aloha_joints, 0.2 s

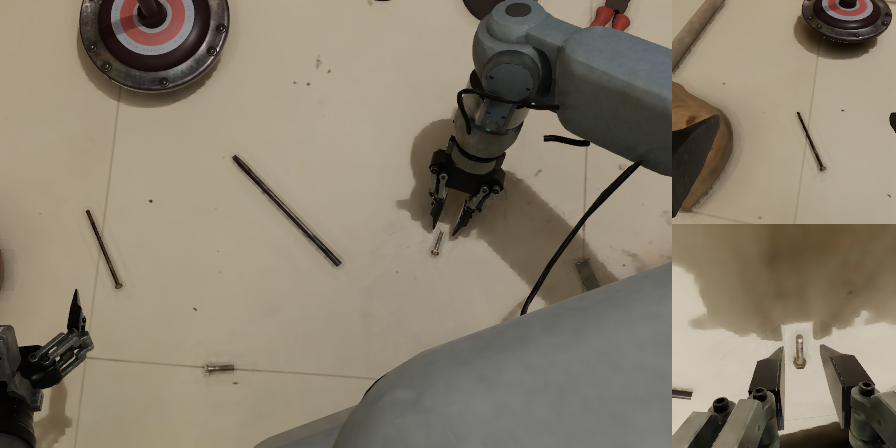R joints -42 57 -26 70 152 -31 72, 244 -143 22, -42 33 -85, -63 -78 0, 25. L joints 118 -61 -48 -114 -25 8 15, 304 333 222, 79 -21 -58, -25 -97 1, 101. Camera 108 58 1191, 16 -6 -99, -35 -94 0
[2.056, -1.068, -0.837, -1.984, -0.438, 0.133, 0.267, 1.00, -0.725, 0.988, -0.452, 1.214, 2.662, -0.537, 1.252, 0.25]

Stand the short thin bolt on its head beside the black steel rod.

[2.056, -1.068, -0.837, -1.984, -0.438, 0.133, 0.267, 1.00, -0.728, 0.994, -0.457, 1.211, 2.654, -0.538, 1.244, 0.24]
